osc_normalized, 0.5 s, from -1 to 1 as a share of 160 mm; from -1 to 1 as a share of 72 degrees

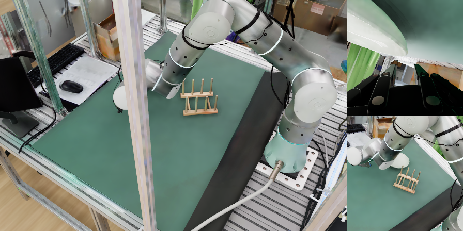R 765 -92 56, 43 -80 -42, 75 57 -32, 26. Camera -54 900 1121, 37 -57 -74, -83 -55 1

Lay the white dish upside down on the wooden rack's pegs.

[-0.062, -0.029, -0.156, 0.000, 0.000, 0.000, 0.45]
